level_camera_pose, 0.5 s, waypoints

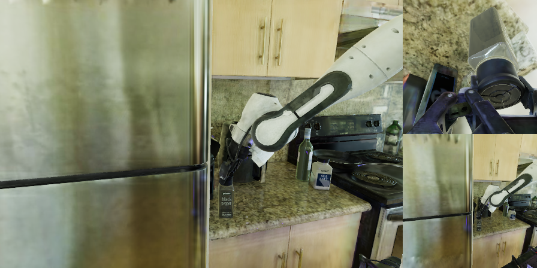R 93 326 716, -30 93 20, -56 0 -83, 50. Camera 513, 0 21 98, 100 0 0
R523582429470593520444500417050

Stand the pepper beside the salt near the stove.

R572579445476593530422500437009
